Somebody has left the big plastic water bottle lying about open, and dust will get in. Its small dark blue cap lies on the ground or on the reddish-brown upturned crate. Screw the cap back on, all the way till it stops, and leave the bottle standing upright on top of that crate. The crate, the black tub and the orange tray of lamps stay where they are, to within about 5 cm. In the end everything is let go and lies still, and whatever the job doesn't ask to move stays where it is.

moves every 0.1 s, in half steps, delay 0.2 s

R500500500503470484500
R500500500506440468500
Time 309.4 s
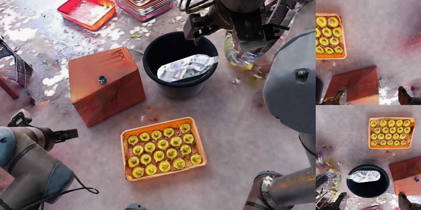C557 R522592356492589545402501481087 L403664330490587548402500480087

R500500500507410454500
R500500500510392445500
R500500500510382441500
R500500500510378439500
R500500500507406452500
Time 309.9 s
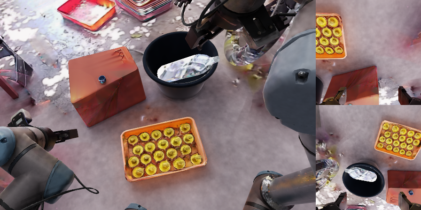C557 R522592356492589545418520446087 L403664330490587548402500480087

R500500500504436466500
R502500500503464480500
R500500500501482490500
R493506512500490494500
R473528544495494492500
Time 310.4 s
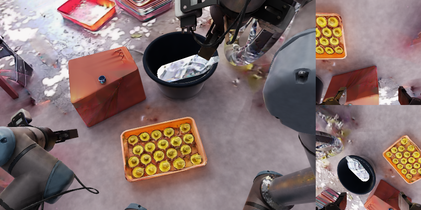C557 R522592356493589545451536421087 L403664330490587548402500480087

R447566596487494485500
R428616663479494480500
R427676733470492476500
R447654701473494480500
R474704749467492482500
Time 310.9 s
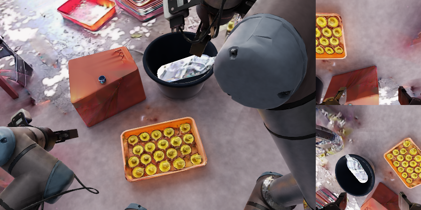C557 R515601369497592540457535417087 L403664330490587548402500480087

R493658688475494488500
R527716737469492490500
R531670683476494494500
R572732728468492496500
R566682673476496498500
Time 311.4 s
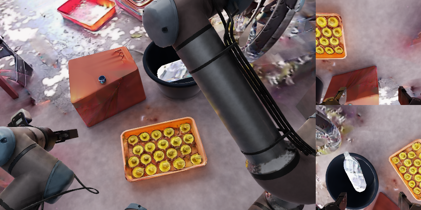C557 R512629402504597525464525410087 L403664330490587548402500480087

R609740706470494500500
R593686653478496500500
R634734672474494504500
R607680626482496505500
R637710632479496507500
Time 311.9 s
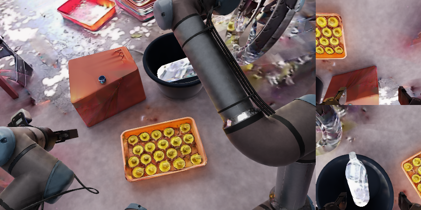C557 R524659430504599512467512406087 L403664330490587548402500480087

R606658594485498507500
R616664589485498507500
R601638569487498507500
R575602549492500505500
R550568530494500504500
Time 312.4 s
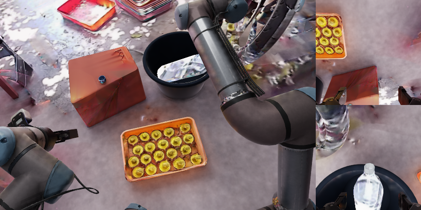C557 R541686447501600503470503405087 L403664330490587548402500480087

R529538516
R516520507
R508510505
R504506502
R502504502
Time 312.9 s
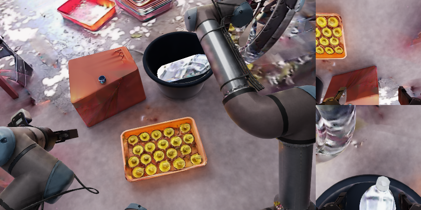C557 R547694450499600500470500405087 L403664330490587548402500480087

hold
hold
L498498504
L493492512498496496500
L484484527495492490500
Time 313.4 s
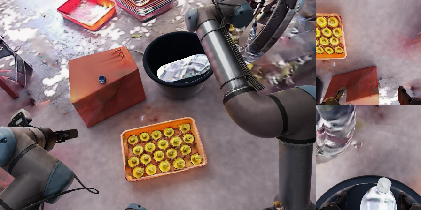C557 R548694451499600500470500405087 L403664330490587548402500480087

L475476546493486483500
L465470570488478477500
L457470593484472473500
L451474621480468470500
L449484649476462468500
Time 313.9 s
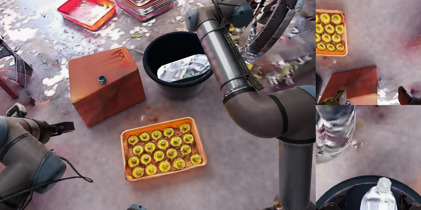C557 R548694451499600500469500405087 L399661337494590544404506474087

L451498675472458470500
L460518700470454472500
L472540721468452474500
L487566738466452477500
L506590747465450481500
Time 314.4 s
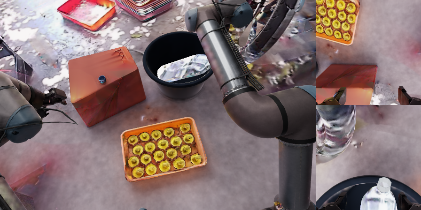C557 R548694451499600500470500405087 L392660361501595531414516453087

L512578691473462488500
L529594689473464492500
L545608686472464494500
L561626689472462498500
L573638688472462500500
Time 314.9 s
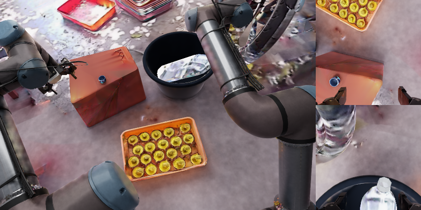C557 R548694451499600500470500405087 L393672393503599516428514432087

L580640672476464502500
L580632648478470504500
L572614617484476505500
L556586584488482503500
L538558553492488503500
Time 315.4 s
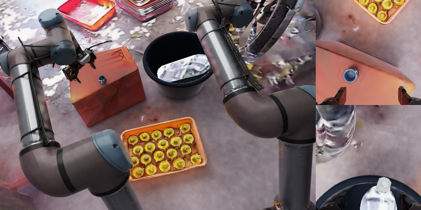C557 R548694451499600500470500405087 L403691419501600503441504419087

L524534530496494502500
L513518515
L508510507
L504506504
L502504502
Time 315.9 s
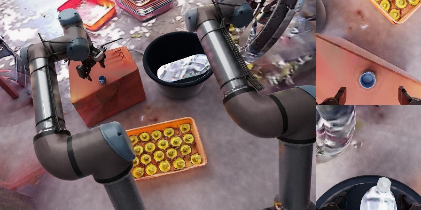C557 R548694451499600500470500405087 L408698425500600500445500416087

hold
hold
hold
hold
R499500488498504496479 L504504500500500500468
R496502476498506494479 L510508499500500500468
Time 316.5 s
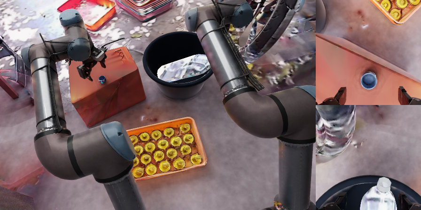C557 R548694451499600500470500405087 L408698425500600500445500416087

R494504466497508492479 L514512497498500500468
R491504457497510490490 L518516497
R493504461497510492490 L518512497500500500482
R494516470498508494500 L512514497
R497526480498504496500 L508516499
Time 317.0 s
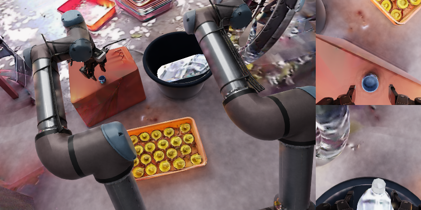C557 R547695447503600499466500406066 L410700425500600500445500416055

R499536488 L504516498
R498544494 L502518498
R500546496 L502518498
R500542498 L502516498
R500536500 L502516498
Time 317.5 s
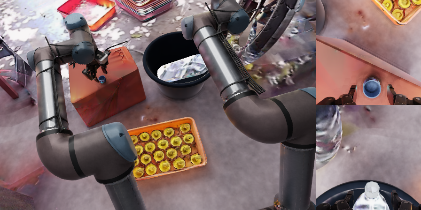C557 R547699444504600498464500407066 L411704425500600500445500416055

R500532500 L502518498
R500526500 L502514498
R500520500 L500512498
R500514500 L500506498
R500508500
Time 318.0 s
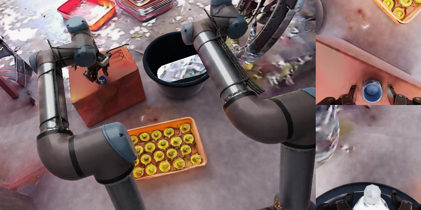C557 R547704444504600498464500407066 L411707425500600500445500416055

hold
hold
L500496498
hold
hold
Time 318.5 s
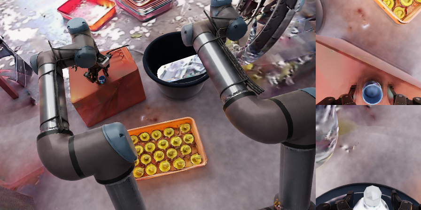C557 R547705444504600498464500407066 L411707425500600500445500416055

hold
R500498500500500500460 L500500500500500500460
R500498500500500500460 L500500500500500500460
R500500500500500500460 L500500500500500500460
hold
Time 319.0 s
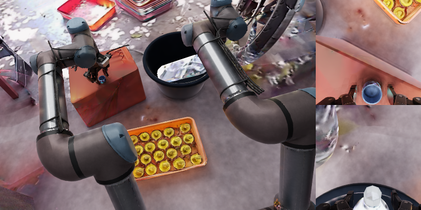C557 R547705444504600498464500407066 L411707425500600500445500416055

R500500500500500500460 L500500500500500500460
R500500500500500500462 L500500500500500500467
R500500500500500500471 L500500500500500500467
R500500500500500500471 L500500500500500500467
R500500500500500500471
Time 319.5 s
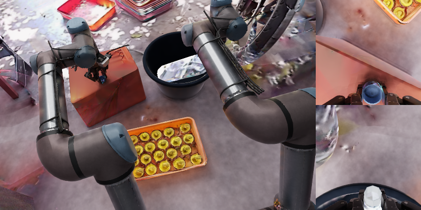C557 R547705444504600498464500407029 L411707425500600500445500416033

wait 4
R500488500 L500490494
R500476500 L503480488
R500466500 L503470482
R500458500 L504464478
R500456500 L504462474
R500454500 L504460474
R500454500 L504460472
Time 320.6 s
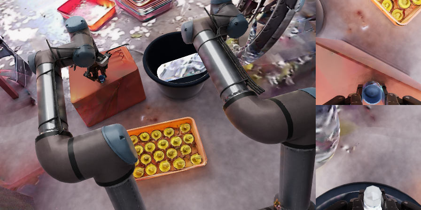C557 R547701444504600498464500407029 L411703423500600500445500416033

R500454500 L504460474
R500468500 L503470480
R500480500 L503480486
R500492500 L501488492
L500494496
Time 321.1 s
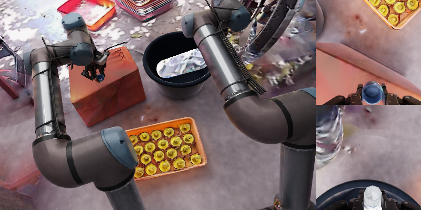C557 R547694444504600498464500407029 L412698419500600500445500416033

hold
R500504502
R500504502
hold
hold
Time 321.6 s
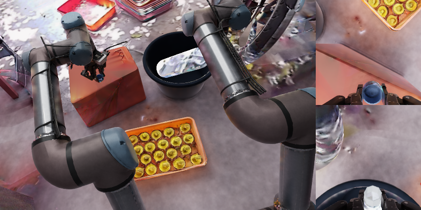C557 R547694444504600498464500407029 L412697419500600500445500416033

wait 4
R504480500504498506490
R512432505510490523490
R524366508521478542490
R536298507534466559490
R544264501542460563490
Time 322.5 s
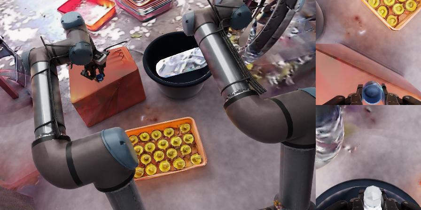C557 R548691444499600500467499406029 L412697419500600500445500416033

R540284497540462553490
R530338494531472538490
R520396495523482522490
R510440495513490511490
R506468496508496507490
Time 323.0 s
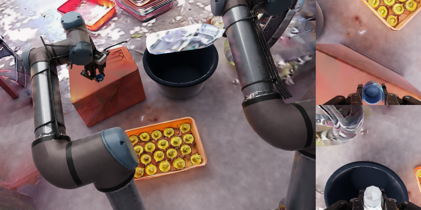C557 R553662445472595514483510402029 L412697419500600500445500416033

R504482498
R502488498
R502492498
R500496498
hold
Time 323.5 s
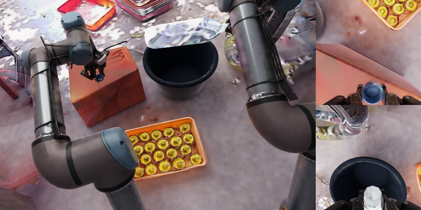C557 R554658444469593517484512402029 L412697419500600500445500416033

hold
hold
R500504500
R500504500
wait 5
R496502502500498498490
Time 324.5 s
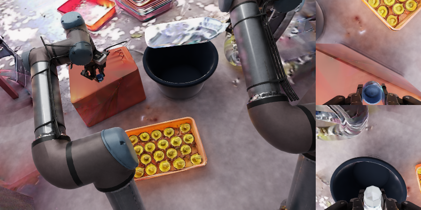C557 R554658444469593517484512402029 L412697419500600500445500416033

R484504505504492496490
R467508510510482495490
R447512514517468491490
R425514517525456488490
R401512517533442484490
R378516517541432483490
R359520514548422479490
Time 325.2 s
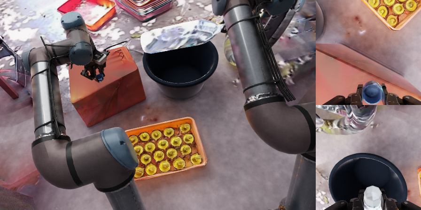C557 R546660446470593519499520402029 L412697419500600500445500416033

R341522509554412476490
R326522499558406472490
R314522489562400470490
R305522476567396467490
R300522464571394465490
